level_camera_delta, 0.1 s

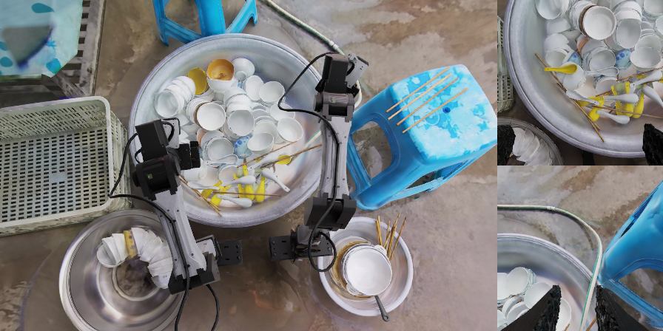R 271 854 487, 41 68 60, 80 4 -60, 29. L -199 844 274, -5 88 47, 100 0 10, 94. Camera 1418, 0 96 27, 100 0 0

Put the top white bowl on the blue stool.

R433513497511494500501 L500500500
